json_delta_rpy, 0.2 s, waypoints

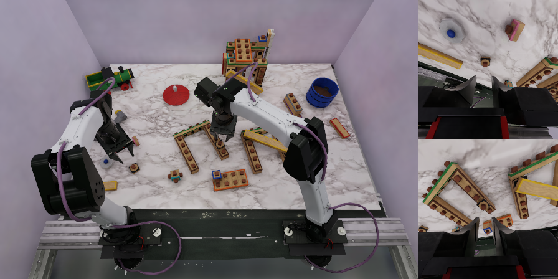R 313 -3 112, 24 -7 -97, -22 -97 1, 32. L 245 341 88, 2 2 -100, 62 -79 0, 37. Camera -107 49 848, 48 -1 -88, -1 -100 0

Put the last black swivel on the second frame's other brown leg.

{"right": {"position": {"x": -0.2, "y": 0.8, "z": 7.1}, "rotation": {"roll": 0.8, "pitch": -0.3, "yaw": -0.1}, "grip": 0.38}, "left": {"position": {"x": -0.1, "y": -1.5, "z": -10.5}, "rotation": {"roll": -0.9, "pitch": 0.6, "yaw": 0.2}, "grip": 0.42}}
